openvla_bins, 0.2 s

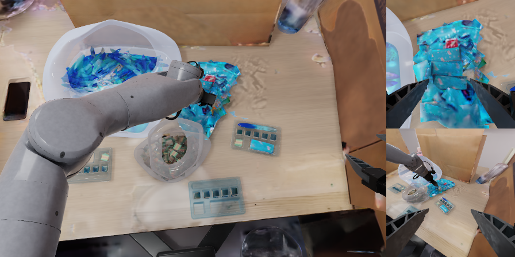R 345 37 552, -39 -40 83, 87 -46 18, 82. L 12 -99 908, 16 1 99, 93 33 -15, 82. Camera 848, 0 -41 -91

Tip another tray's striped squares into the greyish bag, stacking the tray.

128 128 128 128 128 128 254 128 127 125 126 126 121 255
